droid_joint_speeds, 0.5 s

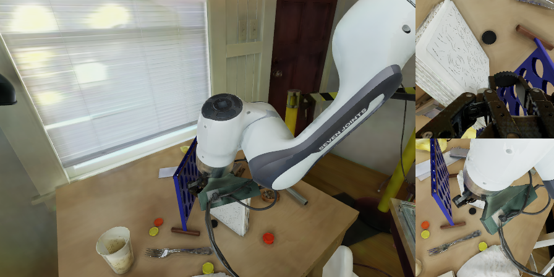R joints 19 24 -4 -112 -31 142 86, 652 124 169, 26 -27 -93, 72 69 0, 30. Camera 429 522 601, 42 -78 -47, -89 -45 -7

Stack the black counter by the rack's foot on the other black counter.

[0.25, 0.36, -0.21, 0.23, -0.10, -0.18, 0.71, 1.00]
